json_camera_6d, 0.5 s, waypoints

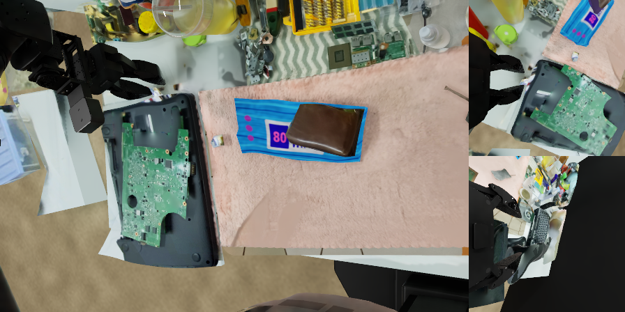R 523 -122 373, 0 -83 56, 78 -35 -52, 92. L -158 -139 1058, 61 11 79, -74 45 51, 33. Camera 849, -51 11 -85
{"right": {"position": [0.523, -0.122, 0.373], "rotation": [-0.622, -0.436, -0.650, 0.783, -0.349, -0.515], "gripper": 0.092}, "left": {"position": [-0.158, -0.139, 1.058], "rotation": [0.293, 0.888, -0.354, -0.739, 0.446, 0.506], "gripper": 0.033}}

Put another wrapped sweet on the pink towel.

{"right": {"position": [0.523, -0.122, 0.373], "rotation": [-0.622, -0.436, -0.650, 0.783, -0.349, -0.515], "gripper": 0.092}, "left": {"position": [-0.156, -0.138, 1.059], "rotation": [0.294, 0.886, -0.357, -0.736, 0.449, 0.508], "gripper": 0.000}}
